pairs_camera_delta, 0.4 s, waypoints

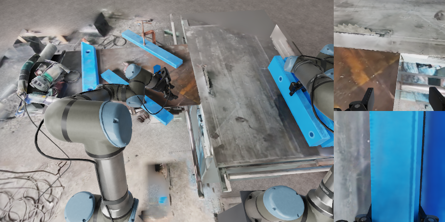R 765 -104 1135, 1 56 83, 100 -7 4, 50. L 46 -106 1098, 69 25 68, 24 81 -54, 75. Camera 995, -1 -56 -83

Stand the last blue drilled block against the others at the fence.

R: position x=+0 y=+2 z=+6 rotation rx=+0.4 ry=+0.1 rz=+0.0 grip=-41 | L: position x=+0 y=+0 z=+0
